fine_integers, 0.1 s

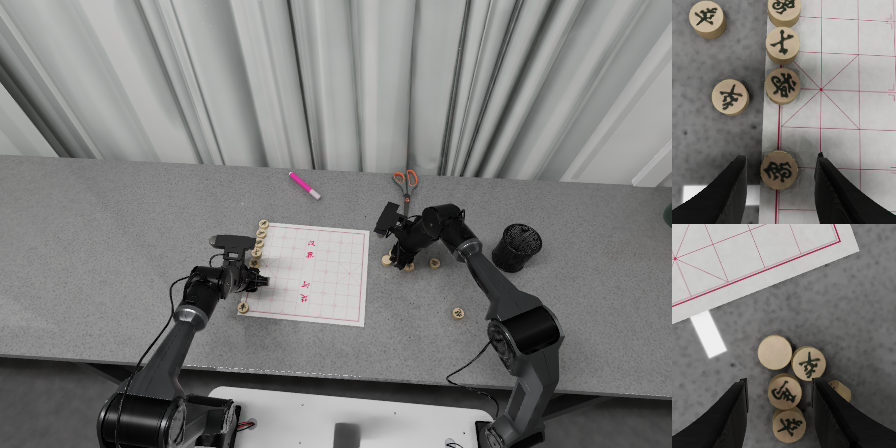R 384 -82 65, 13 27 -95, 92 -38 2, 36. L 295 283 56, 47 -2 -88, -4 -100 0, 36. Camera -116 43 905, 56 3 -82, 6 -100 0
38373,-8221,6508,-24628,-16559,-3951,3599,29529,28260,5604,30368,-611,7506,3630

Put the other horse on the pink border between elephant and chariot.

38452,-9250,6311,-26544,-14120,-3968,3578,29529,28256,5604,30379,-596,7530,3646
